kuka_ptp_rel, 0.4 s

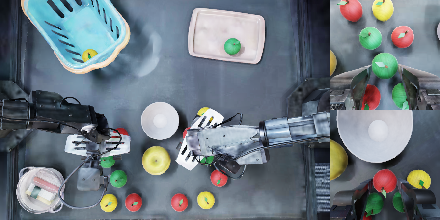R joints 10 13 19 0 56 -136, -63 -87 43, 0 2 -100, 83 -56 -1, 46. L joints -3 8 33 -35 54 109, -117 149 44, -47 3 -88, 2 100 2, 45. Camera -34 -9 719, 7 0 -100, -1 -100 0

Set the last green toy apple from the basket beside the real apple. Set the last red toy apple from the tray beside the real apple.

R: PTP_REL {A1 0.01, A2 1.16, A3 0.60, A4 0.01, A5 -1.71, A6 0.05}
R: GRIP(33.6)
L: PTP_REL {A1 -0.04, A2 1.43, A3 0.68, A4 -1.01, A5 -1.80, A6 1.59}
L: GRIP(33.6)
